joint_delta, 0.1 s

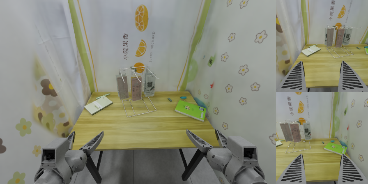R joints -127 3 8 -164 5 -17 5, 352 -260 241, 94 0 -34, 0 -100 1, 119. L joints 128 -3 -7 -163 -6 17 -6, 346 249 233, 93 -2 -36, -1 -100 3, 118. Base. Camera 50 28 673, 82 0 -58, 0 -100 0

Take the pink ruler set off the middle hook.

R500500500500500500500501 B507495507
